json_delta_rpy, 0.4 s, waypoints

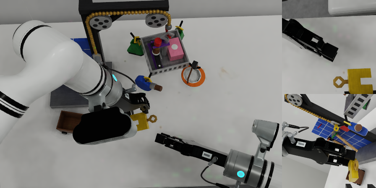R 279 -7 130, 43 88 -19, 28 -33 -90, 27. L 344 51 140, 7 -36 -93, -5 93 -36, 34. Camera 102 53 794, 39 -2 -92, -6 -100 0

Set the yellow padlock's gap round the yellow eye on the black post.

{"right": {"position": {"x": 31.8, "y": 39.9, "z": -4.7}, "rotation": {"roll": 0.5, "pitch": 0.4, "yaw": 0.3}, "grip": 0.45}, "left": {"position": {"x": 0.0, "y": -0.2, "z": 0.2}, "grip": 0.37}}
